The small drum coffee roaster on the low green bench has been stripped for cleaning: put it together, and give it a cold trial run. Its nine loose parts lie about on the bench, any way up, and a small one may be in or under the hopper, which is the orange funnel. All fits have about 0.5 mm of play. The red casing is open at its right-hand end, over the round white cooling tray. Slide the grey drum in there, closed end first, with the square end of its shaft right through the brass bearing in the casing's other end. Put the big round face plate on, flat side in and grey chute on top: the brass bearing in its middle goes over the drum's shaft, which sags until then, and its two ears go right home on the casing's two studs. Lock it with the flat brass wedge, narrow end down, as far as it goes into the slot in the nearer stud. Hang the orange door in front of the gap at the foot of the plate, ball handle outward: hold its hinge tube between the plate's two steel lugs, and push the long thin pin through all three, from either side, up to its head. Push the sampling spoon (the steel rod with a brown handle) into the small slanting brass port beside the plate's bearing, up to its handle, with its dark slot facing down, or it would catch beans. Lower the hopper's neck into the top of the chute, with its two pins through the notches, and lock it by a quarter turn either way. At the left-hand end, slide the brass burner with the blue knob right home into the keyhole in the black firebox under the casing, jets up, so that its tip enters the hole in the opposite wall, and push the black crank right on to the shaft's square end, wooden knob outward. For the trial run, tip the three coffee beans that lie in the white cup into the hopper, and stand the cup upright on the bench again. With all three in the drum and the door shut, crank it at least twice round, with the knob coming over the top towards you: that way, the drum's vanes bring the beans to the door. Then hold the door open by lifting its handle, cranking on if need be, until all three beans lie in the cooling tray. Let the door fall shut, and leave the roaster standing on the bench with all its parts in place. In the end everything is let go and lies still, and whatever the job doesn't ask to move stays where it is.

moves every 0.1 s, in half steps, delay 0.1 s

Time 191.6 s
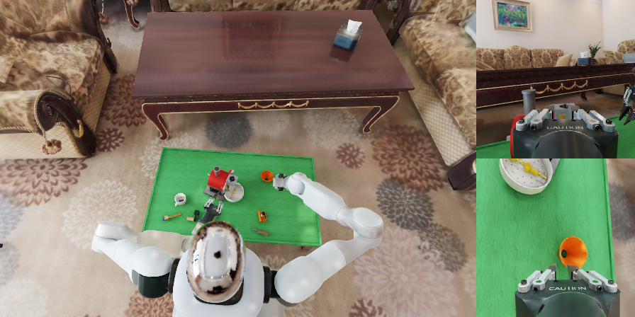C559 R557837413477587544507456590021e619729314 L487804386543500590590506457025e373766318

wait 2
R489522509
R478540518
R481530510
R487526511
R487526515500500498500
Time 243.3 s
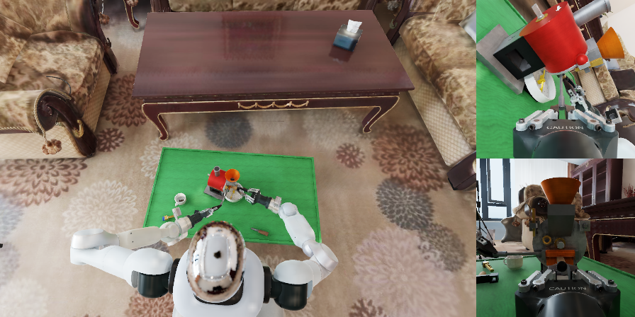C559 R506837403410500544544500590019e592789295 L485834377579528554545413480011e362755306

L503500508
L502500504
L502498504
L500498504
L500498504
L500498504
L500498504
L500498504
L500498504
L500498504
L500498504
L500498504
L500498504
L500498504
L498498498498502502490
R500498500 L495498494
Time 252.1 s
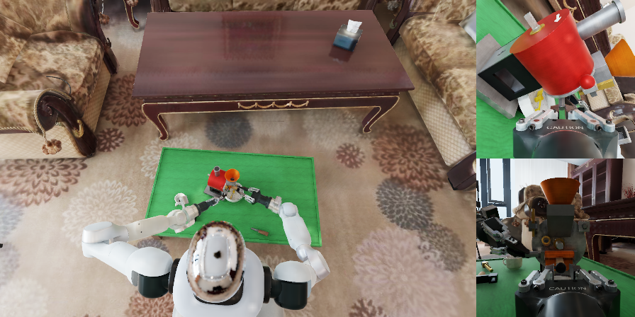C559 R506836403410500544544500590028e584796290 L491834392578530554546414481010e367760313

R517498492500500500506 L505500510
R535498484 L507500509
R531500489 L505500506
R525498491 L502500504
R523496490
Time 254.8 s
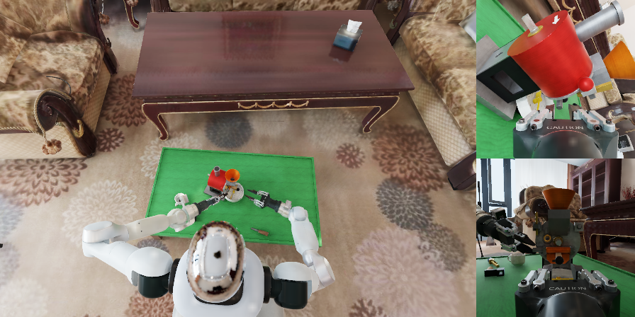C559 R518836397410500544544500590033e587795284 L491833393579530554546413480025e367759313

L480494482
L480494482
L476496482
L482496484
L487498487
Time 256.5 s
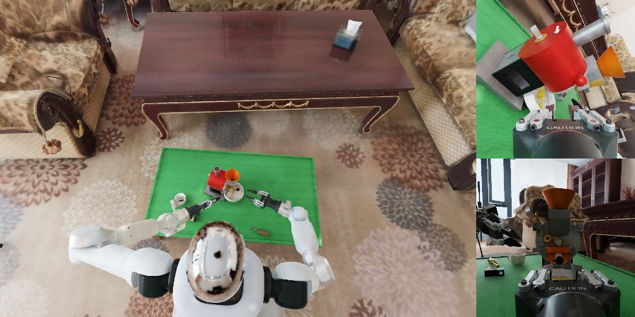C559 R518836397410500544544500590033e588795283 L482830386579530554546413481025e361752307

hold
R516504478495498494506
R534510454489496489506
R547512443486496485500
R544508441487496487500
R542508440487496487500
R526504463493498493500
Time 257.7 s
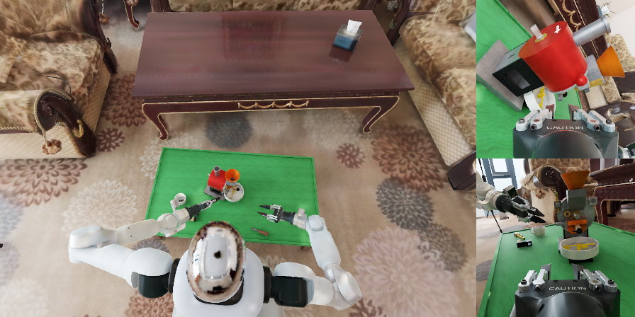C559 R535841374410525536539510591039e606781266 L482830386579530554546413481025e361752307

R535508450489496489500
R548512441486496485500
R528504461491498491500e518474476
R528506461491498493500e516476478
R535508450489496491500
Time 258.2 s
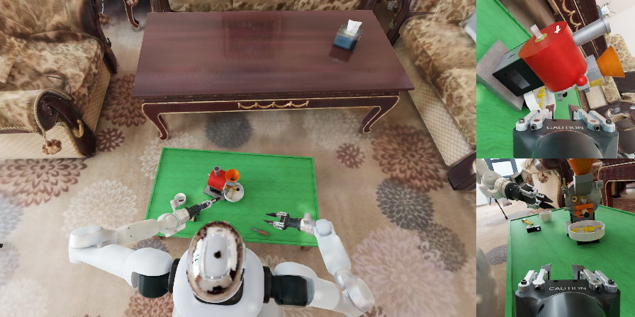C559 R543843363412536531538516591039e612773260 L482830386579530554546413481025e361752307

R546512441486496485500
R528506461491498491500
R525504465491498493500
R526506463491498493500
R529504465491498491500
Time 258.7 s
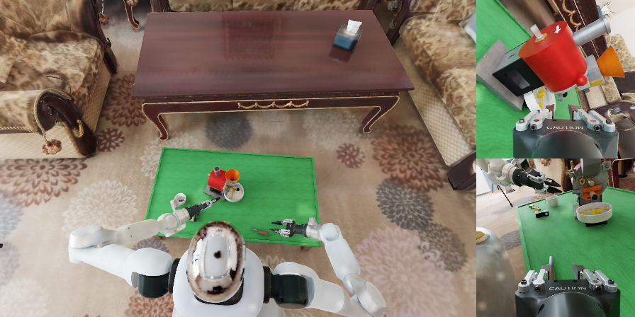C559 R551846351414546525537521590039e617765256 L482830386579530554546413481025e361752307

R521504472493498495500
R518502478496498496500
R511502487
R509502491498500496500
R509500491
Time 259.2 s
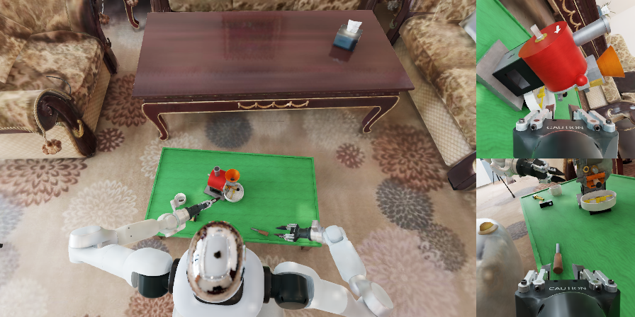C559 R556847345416550521537524590039e620759254 L482830386579530554546413481025e361752307

R511500489498500496500
R511502489496498496500
R511500489
R511502491498500498500
R507502493
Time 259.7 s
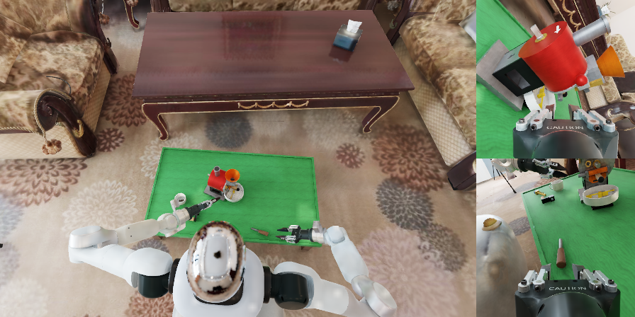C559 R558847342417553519536525590039e621756254 L482830386579530554546413481025e361752307

R504500500
hold
hold
R481514508
R459528514500500498500
R449534513
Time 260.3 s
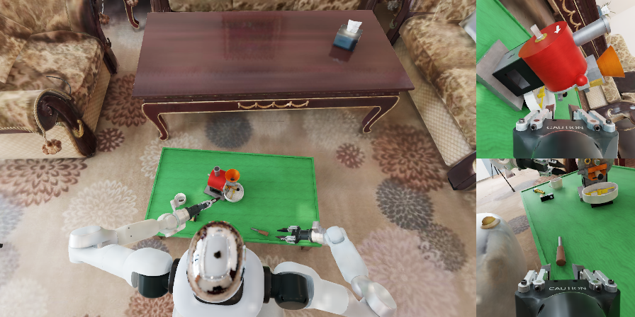C559 R557849343418554519537525589039e621757254 L482830386579530554546413481025e361752307

R455526513
R465522512500500498500
R480514506
R482508504
R484512504
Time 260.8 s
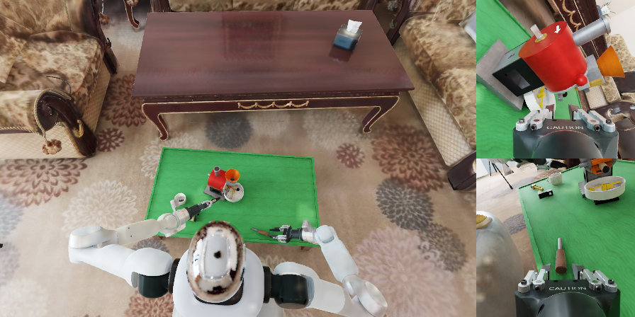C559 R548855345419555519537525589039e617764255 L482830386579530554546413481025e361752307

R480512504
R488510503
R492508503
R490510501
R488510501
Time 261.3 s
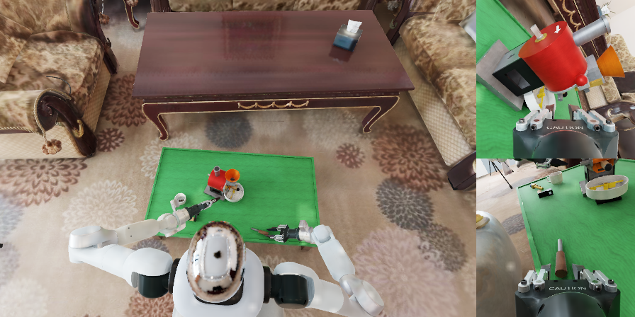C559 R545856346419555519537525589039e616767256 L482830386579530554546413481025e361752307

R486510501
R490508503
R496506500
R500504500
hold
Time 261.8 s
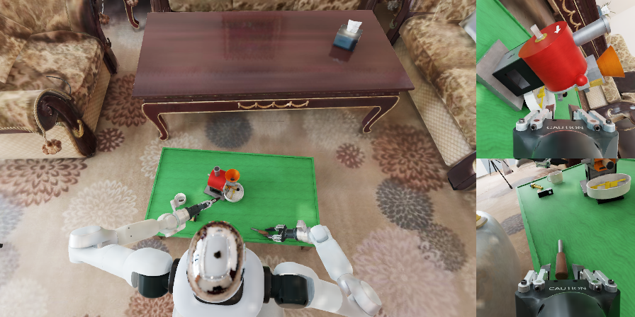C559 R543858347419555519537525589039e615769256 L482830386579530554546413481025e361752307

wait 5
R500504498498502500487
R500508498498502500487
R500506496498500502464
R500502496498500502471
R500498500500500500479
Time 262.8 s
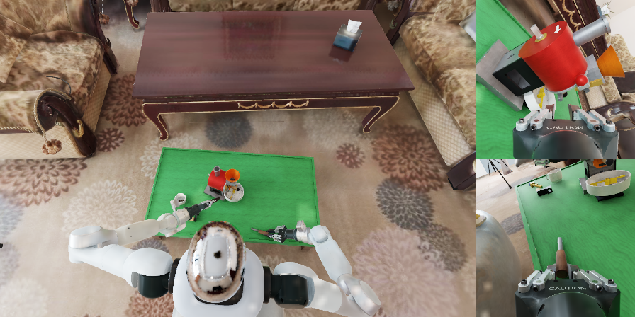C559 R543859346418555518538526589021e615769256 L482830386579530554546413481025e361752307

R498498500500500500479
R498498500500500500479
R500500498
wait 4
R500474500 L514494477506500495500
R500448500 L525488451511502493500
R495442513498500500490 L537490430513504489500
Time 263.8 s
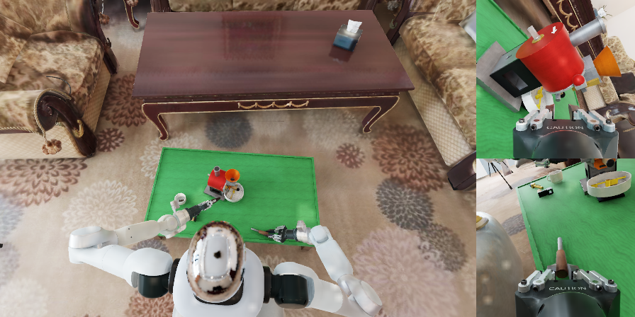C559 R543856346418555518538527589021e616768256 L483829384579527555545413478025e361753306

R488450519496502498490 L537488432515504488500
R486452523494502499490 L537490430515504488500
R492466519 L524494457507502493500
R485470532494502501490 L524496457507502493500
R474468545486506499490 L527488451513502491500
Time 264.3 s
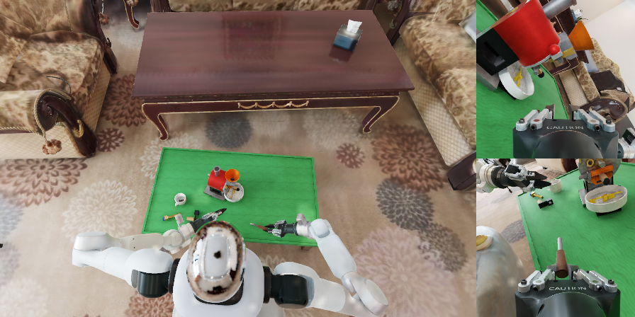C559 R541846349419557517539531587021e618764258 L491826370582513555537413466025e363758304

R464456560484506500490 L537492430513504487500e513542471
R474470539490502499490 L522496456509502493500e509532471
R474470541490502499490 L519496464509502493500
R470470545482504500490 L520490462513502493500
R464458562482506500490 L529492445511502491500
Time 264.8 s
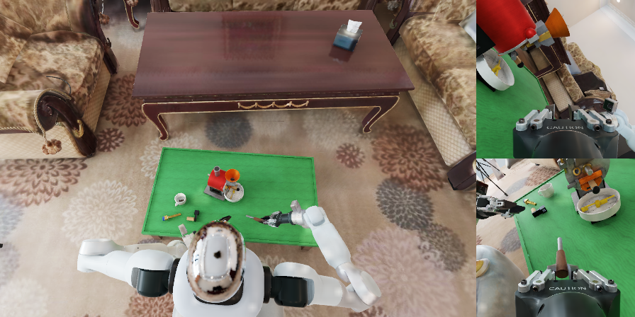C559 R534839360421560512543542580021e617768267 L498823357584500554529415456025e365765300

R478472542490504499490 L518498462507502493500e511528467
R478472540490504499490e499496552 L514500475506502495500e508524461
R473470547482506498490e520456582 L506498483506500497500
R470460561482506498490 L512494477506500495500
R488478541489502495490 L509496485
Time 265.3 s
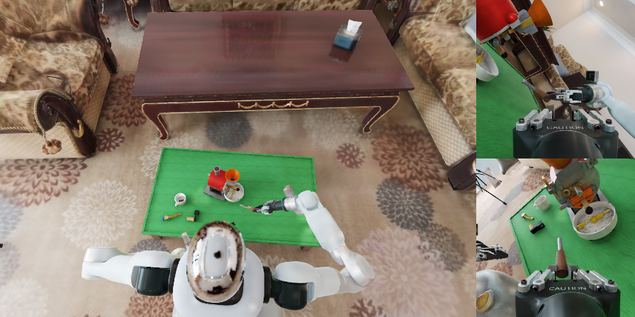C559 R526830371421561507547553570021e616766283 L502822349585493553524417450025e368771294

R490482537487502493490e517418585 L505502491e503512472
R476474545481504496490 Le501510466
R478464559483504494490 L496502504
R488480541489504495490 L498502504
R491486533491502495490
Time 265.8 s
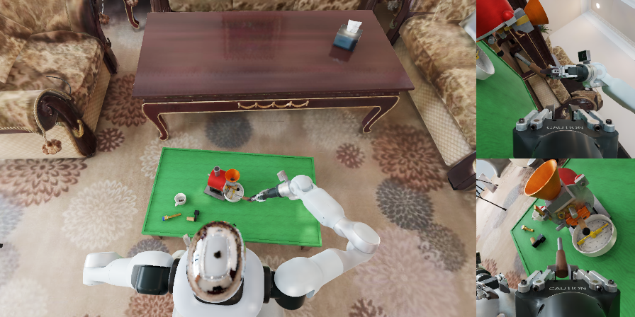C559 R520823382422563501550561561021e619746306 L503821347585491553523417449025e368774289

R487486531488502497490e480442562 Le502506478
R483480536492502497490 Le501506472
R491486531494502497490
R492492521494502499490e481462536
R495494515
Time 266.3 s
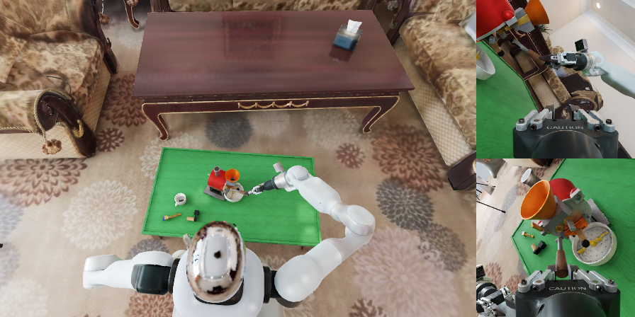C559 R516819389423563497552566554021e615735318 L503822347585491553523417449025e369774286

R497500510 Le501506474
R491504509 Le503506470
R487504509e484472526
R487504509e481466530
R493504511
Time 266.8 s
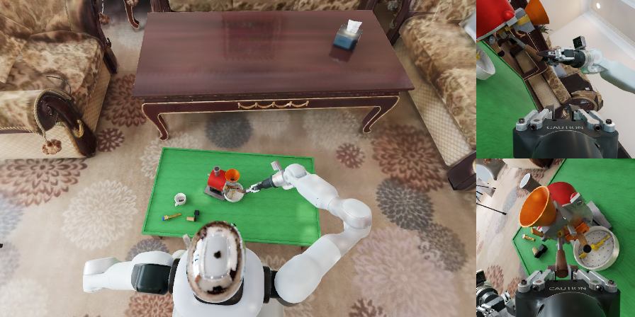C559 R513819390423563497552566554021e612730323 L503822347584491553523417449025e369775284

R493502509500500498490
R497502506 Le502504480
R498500504e493484511 Le502504482
Re493484509
hold
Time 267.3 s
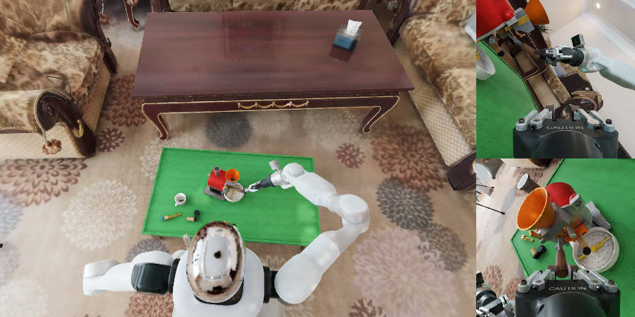C559 R512820391423564497553566553021e610727326 L503822347585491553523417449025e369776282

hold
hold
hold
hold
hold
